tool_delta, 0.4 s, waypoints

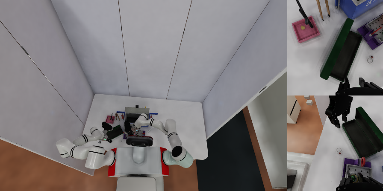R -115 1381 465, -37 93 -6, -13 1 99, 20. L -288 1391 417, 11 98 14, 81 -1 -58, 30. Camera 1447, 1 84 54, 100 -1 0

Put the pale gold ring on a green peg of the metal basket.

R495499511500500500495 L500500500500500500501
